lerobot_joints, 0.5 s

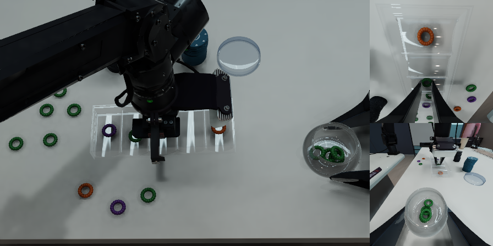R joints -2 111 52 -35 -69 -97, 291 -156 25, 1 94 -35, 100 -1 0, 74. L joints -34 120 93 -61 -2 55, 339 85 16, -1 1 -100, -100 -2 1, 20. Camera 5 3 685, 45 6 -89, 0 -100 -7
{"right_j1.pos": -2.5, "right_j2.pos": 111.2, "right_j3.pos": 52.3, "right_j4.pos": -35.0, "right_j5.pos": -69.3, "right_j6.pos": -96.7, "right_grip.pos": 84, "left_j1.pos": -33.7, "left_j2.pos": 120.3, "left_j3.pos": 93.1, "left_j4.pos": -61.3, "left_j5.pos": -1.9, "left_j6.pos": 55.4, "left_grip.pos": 23}

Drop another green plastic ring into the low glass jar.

{"right_j1.pos": -2.5, "right_j2.pos": 111.2, "right_j3.pos": 52.3, "right_j4.pos": -35.0, "right_j5.pos": -69.3, "right_j6.pos": -96.7, "right_grip.pos": 37, "left_j1.pos": -34.6, "left_j2.pos": 118.0, "left_j3.pos": 99.7, "left_j4.pos": -68.4, "left_j5.pos": 0.9, "left_j6.pos": 54.4, "left_grip.pos": 0}
